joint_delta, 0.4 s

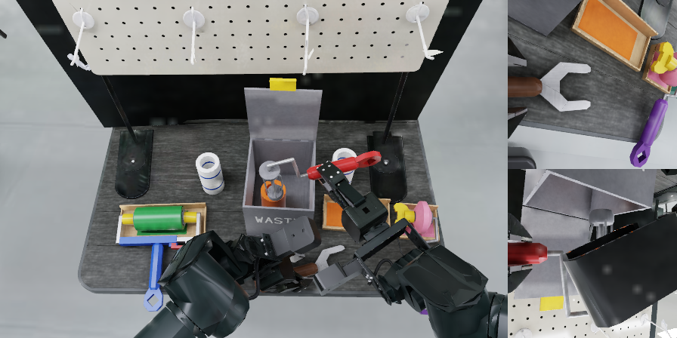R joints -48 -47 97 -101 29 32 -31, 526 -89 214, 84 54 2, -9 9 99, 22. L joints -16 10 -44 -85 -17 42 -47, 419 -46 29, 16 -57 -80, -96 -27 0, 44. Camera 145 -1 865, 52 5 -85, 1 -100 -5

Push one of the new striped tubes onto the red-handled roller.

R500500500500500500500478 L501617460336453530480508
